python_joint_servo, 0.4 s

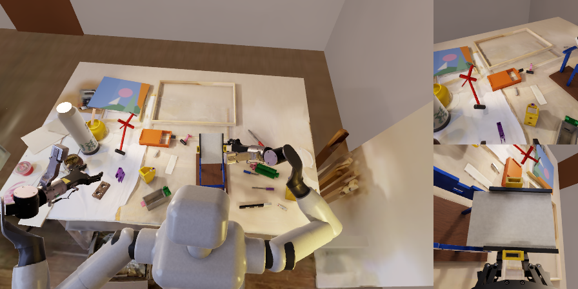R joints 47 50 -32 -117 4 21 61, 450 -67 200, 45 70 -55, 70 10 71, 28. L joints 80 42 -111 -122 -64 52 -58, 261 441 267, 76 -29 -58, -37 -93 -3, 71. Camera -195 -36 1152, 57 1 -82, 6 -100 3
right.servo_j([0.819, 0.873, -0.562, -2.044, 0.062, 0.365, 1.064])
right.gripper.move(0.028)
left.servo_j([1.399, 0.740, -1.940, -2.130, -1.121, 0.900, -1.010])
left.gripper.move(0.071)

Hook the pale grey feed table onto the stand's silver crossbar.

right.servo_j([0.994, 0.826, -0.688, -1.892, 0.148, 0.432, 1.173])
right.gripper.move(0.016)
